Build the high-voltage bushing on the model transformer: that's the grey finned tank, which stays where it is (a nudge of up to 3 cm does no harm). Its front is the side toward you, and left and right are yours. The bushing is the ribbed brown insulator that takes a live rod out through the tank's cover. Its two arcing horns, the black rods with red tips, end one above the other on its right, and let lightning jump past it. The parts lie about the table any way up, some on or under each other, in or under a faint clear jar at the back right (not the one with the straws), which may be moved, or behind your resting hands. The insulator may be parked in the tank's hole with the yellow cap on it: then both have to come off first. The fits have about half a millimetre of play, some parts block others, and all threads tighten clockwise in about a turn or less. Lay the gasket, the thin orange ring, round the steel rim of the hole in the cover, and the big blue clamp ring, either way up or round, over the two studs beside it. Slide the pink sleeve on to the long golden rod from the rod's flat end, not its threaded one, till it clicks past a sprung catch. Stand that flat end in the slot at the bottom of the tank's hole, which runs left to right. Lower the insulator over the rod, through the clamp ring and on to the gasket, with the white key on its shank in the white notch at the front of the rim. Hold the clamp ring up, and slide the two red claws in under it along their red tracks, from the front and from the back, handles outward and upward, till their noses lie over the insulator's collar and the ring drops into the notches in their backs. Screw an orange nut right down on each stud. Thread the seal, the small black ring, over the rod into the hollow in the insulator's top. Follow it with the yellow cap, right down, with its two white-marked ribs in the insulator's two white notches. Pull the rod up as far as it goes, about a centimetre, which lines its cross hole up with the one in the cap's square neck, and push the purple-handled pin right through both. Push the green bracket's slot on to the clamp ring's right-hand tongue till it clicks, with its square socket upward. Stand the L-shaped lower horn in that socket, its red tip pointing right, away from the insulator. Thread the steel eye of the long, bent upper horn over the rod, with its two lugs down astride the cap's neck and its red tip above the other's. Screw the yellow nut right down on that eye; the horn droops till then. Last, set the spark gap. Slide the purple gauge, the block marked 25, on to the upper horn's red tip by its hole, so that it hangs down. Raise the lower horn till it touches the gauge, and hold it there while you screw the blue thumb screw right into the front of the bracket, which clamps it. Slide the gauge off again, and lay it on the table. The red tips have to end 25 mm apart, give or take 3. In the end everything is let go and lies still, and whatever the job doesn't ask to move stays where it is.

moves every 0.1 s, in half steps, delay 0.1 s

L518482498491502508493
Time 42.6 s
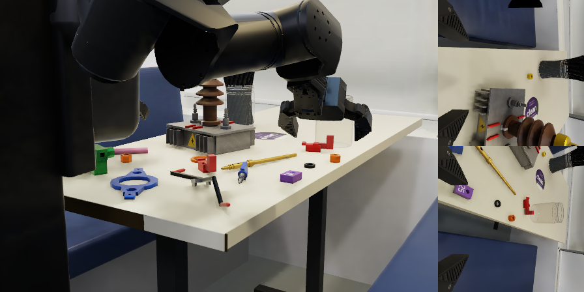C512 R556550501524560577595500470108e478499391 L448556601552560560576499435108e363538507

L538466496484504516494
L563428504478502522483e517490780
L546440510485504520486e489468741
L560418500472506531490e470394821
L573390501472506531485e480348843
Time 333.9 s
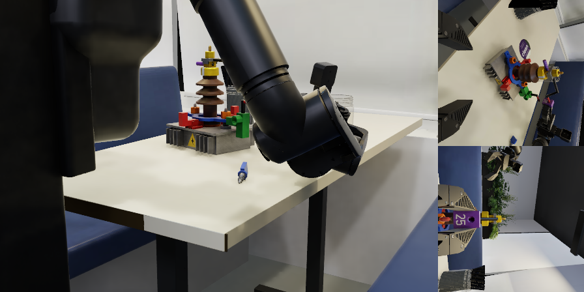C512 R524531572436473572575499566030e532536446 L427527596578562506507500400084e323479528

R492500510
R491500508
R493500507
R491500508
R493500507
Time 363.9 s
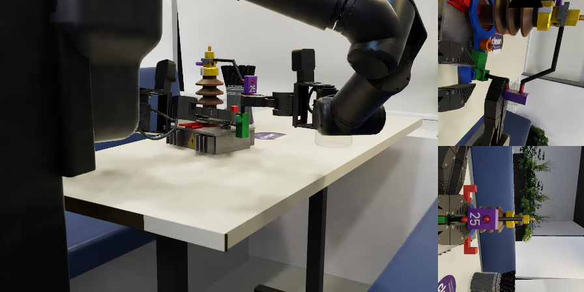C512 R518540579432504574574501568008e565502455 L510552571575524562566486426030e374542540

L499502498534500533490e522504512
L499502498534500533490e527506508
L499502498534498533490
L500500500500500500490
L500500500500500500490
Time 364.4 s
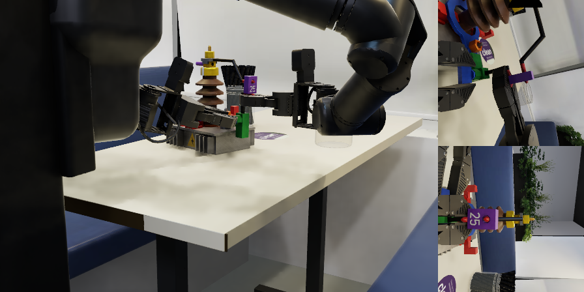C512 R518540579432504574574501568008e565502455 L510552571568525569565522428030e380543544

L497504499506500506490
L500502500506500506490
hold
hold
L498502501501500502514
L498502501500500500511
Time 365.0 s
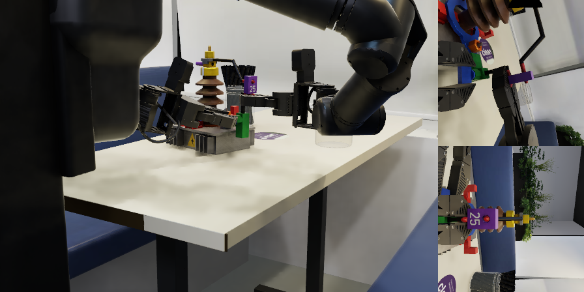C512 R518540579433504574574501567008e565502455 L510552571568525569565524428030e380543544

L498502501500500500509
L499502498
hold
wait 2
L492500491
L484496484
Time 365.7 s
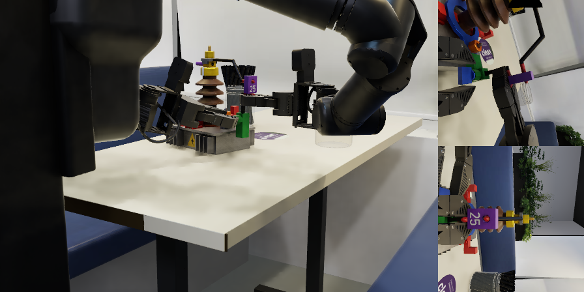C512 R518540579433504574574501567008e565502455 L510552572568524569565524428039e379543544

L472488468
L462482458
R500500500499500498540 L460472452498500501506
R500500500499500498540 L460466452498500501506
R508490487501500502538 L465460459499502498508
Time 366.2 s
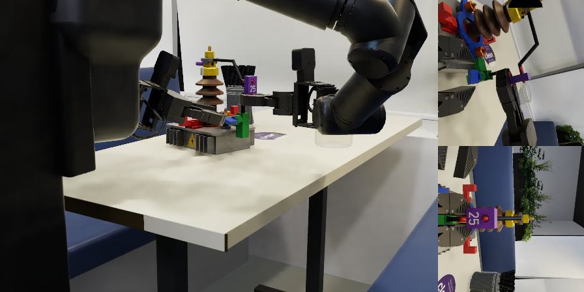C512 R518539579433504574574500567021e565502454 L502547564567525570565525429041e374542542

R517482474503502505520 L467464462499502498506
R518476473503502505508 L478474474499500498505
R512474475 L487486480
R503472486 L493496490
R498472497 L497498495
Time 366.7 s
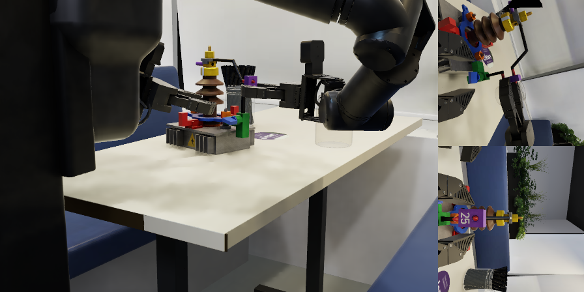C512 R522533575434500575575501566050e566499450 L496541557568524570565524428049e371541540

R496484501
R499496498
R498506497
R498508497
R498508497
R498508497
R499508498
R499508498
R499506498
R498506497
R499506498
R499506498
R499506498
R498506497
R498506497
R499504498
R499504498
R497504499
R497504499
R499504498
R499504498
R499504498
R499504498
R497504499
hold
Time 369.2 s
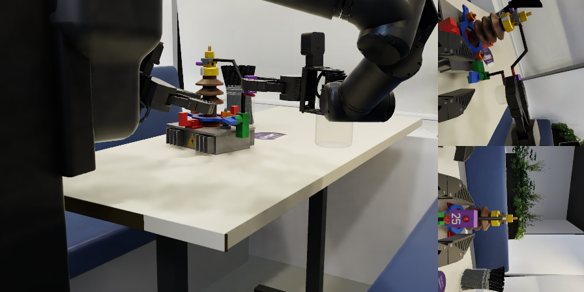C512 R522529575433500575575500567050e567496449 L496540557568524570565524428049e370541540

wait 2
R501502497500500500495
R502502496501500502495
R502500496501500502468
R502502499500502500470
R500500500500500500478
R500500500500500500489
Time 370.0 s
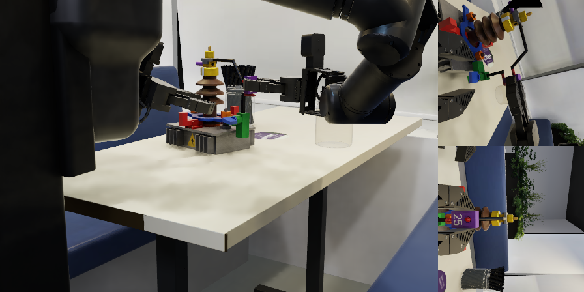C512 R522530575434500575575501566029e567497449 L496540557568524570565524428049e370541540

R500500500500500500489
R500500500500500500489
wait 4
R505498497
R507498493
R507500493
R507500493
R507500493
R507500493
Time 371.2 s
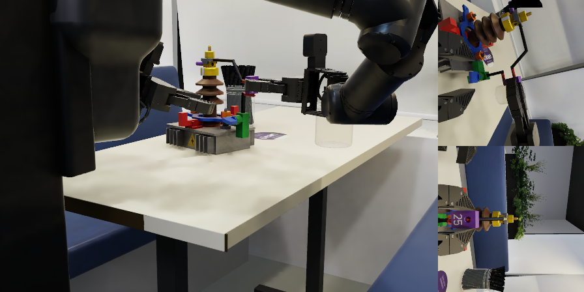C512 R523530573433500575575501567030e567496448 L496540557568524570565524428049e370541540

R507498493
R509498492
R507500493
R506500494
R507498493
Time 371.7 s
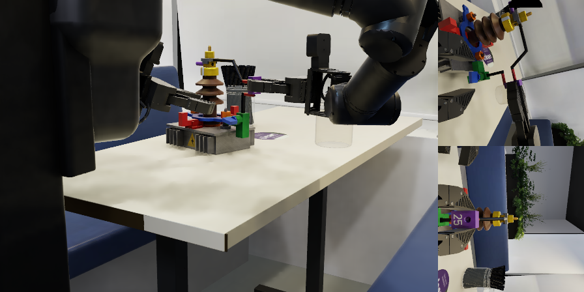C512 R524530572433500575575501567030e567495447 L496540557568524570565524428049e370541540

R507500493
R507500493
R509500492
R508500494
R505500497
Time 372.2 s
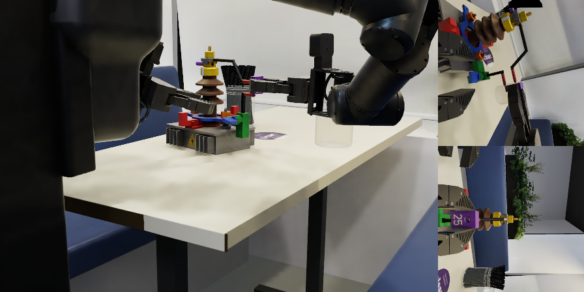C512 R525530570433500575575501567030e567494445 L496540557568524570565524428049e370541540

hold
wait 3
R515504483497500495490
R530508465494498492490
R533528456480496475490
R528544459466494460490
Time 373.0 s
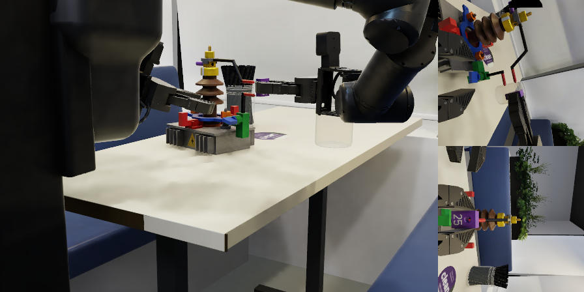C512 R529532565433507574574500568030e568491442 L496540557568524570565524428049e370541540

R522538468464492454490
R514532478466490453490
R508534480466490453490
R509532482466490453490
R508532480467488455490
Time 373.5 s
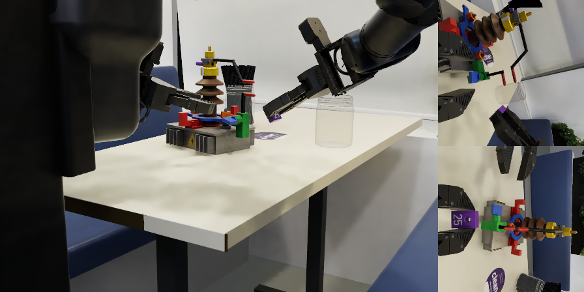C512 R534547556441557557568496574030e569480437 L496540557568524570565524428049e370541540

R508532483467488455490
R503534483465488456490
R502534484464488454490
R500534486466488453490e506538592
R497536485467488455490e501542605
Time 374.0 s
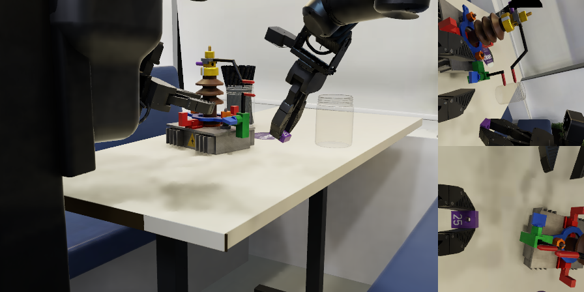C512 R539558549470591527559496581030e571481449 L496540557568524570565524428049e370541540

R493550483465488459490
R495560479464488457490
R497554488477492472490
R496546498491496489490
R506526501
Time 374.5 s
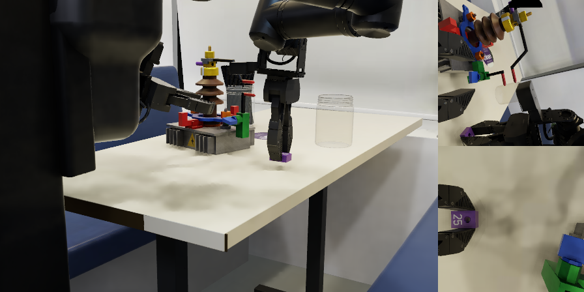C512 R539571544499600500552500586030e569487473 L496540557568524570565524428049e370541540

R500510500
hold
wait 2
R501504504
R501508502
R500512500
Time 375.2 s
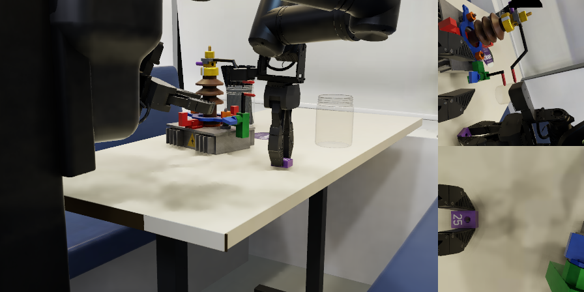C512 R539574544500600499552500585030e569488474 L496540557568524570565524428049e370541540

R500512500
R500508500
R500500500
hold
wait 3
R500502500500500500519
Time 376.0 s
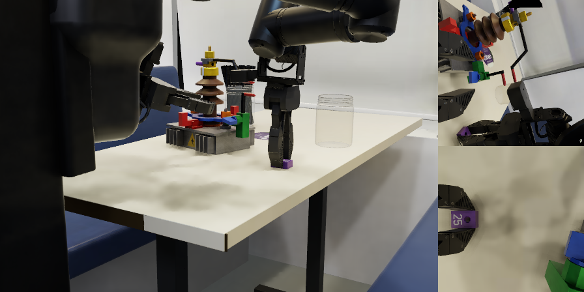C512 R539574545500600500552500585030e568488475 L496540557568524570565524428049e370541540

R500502500500500500519
R500500500500500500515
R500500500500500500506
hold
hold
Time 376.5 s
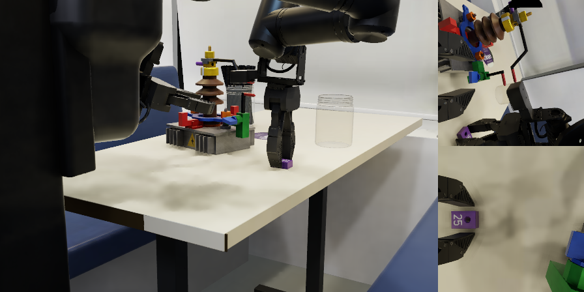C512 R539575545500600500552500585046e569488475 L496540557568524570565524428049e370541540

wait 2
R498480501
R498462501
R499432503503500501508
R502412503503500501508
R504406507503500498510
R504410507503500498506
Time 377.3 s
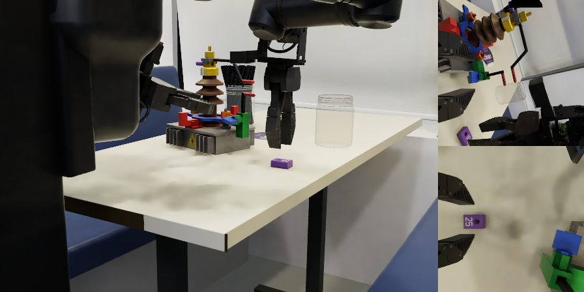C512 R539562544499600499552501585053e570482475 L496540557568524570565524428049e370541540

R502434503502498499505
R502456503
R501480502
R500494500
hold
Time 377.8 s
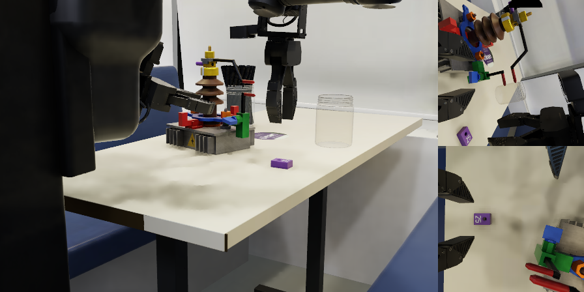C512 R539550545500600500552500586058e571475475 L496540557568524570565524428049e370541540

hold
hold
hold
hold
hold
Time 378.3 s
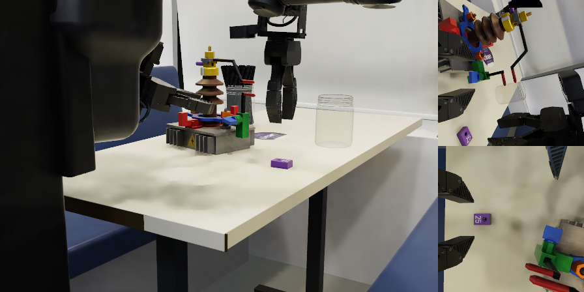C512 R539550545500600500552500586058e571475475 L496540557568524570565524428049e370541540

hold
hold
hold
hold
hold
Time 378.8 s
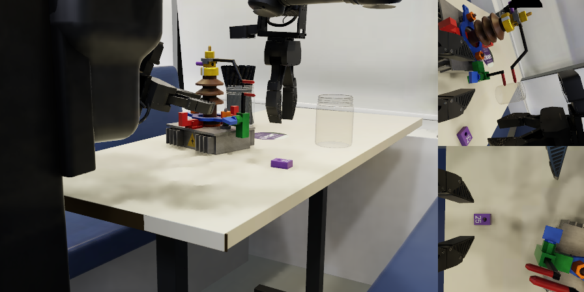C512 R539550545500600500552500586058e571475475 L496540557568524570565524428049e370541540

hold
